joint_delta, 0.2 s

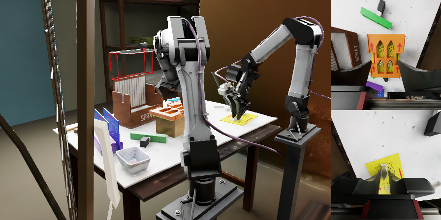R joints -2 88 46 -41 -29 -77, 253 -263 23, 12 49 -87, 97 -23 0, 25. L joints -33 116 105 -56 24 48, 361 22 137, 7 -53 -85, -100 -8 -4, 85. Camera -345 777 427, 68 -67 -31, -71 -71 -1

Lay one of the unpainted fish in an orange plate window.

R500500500500500500484 L529456462489488489499
